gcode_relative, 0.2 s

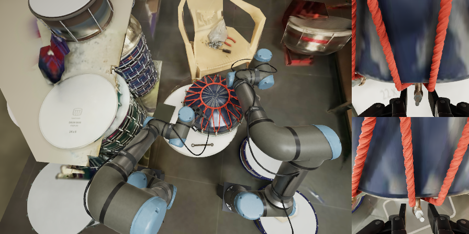R 701 -245 534, -5 10 -99, 77 64 2, 34. L 392 55 529, 13 -6 -99, -63 -78 -3, 33. Camera 108 15 1541, 30 13 -94, 17 -98 -8

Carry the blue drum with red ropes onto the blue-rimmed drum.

T1 G91 G1 X-0.2 Y-0.1 Z-1.6 A0.0 B0.0 C0.0 S34.1
T2 G91 G1 X0.1 Y0.0 Z-1.0 A0.0 B0.0 C0.0 S33.5
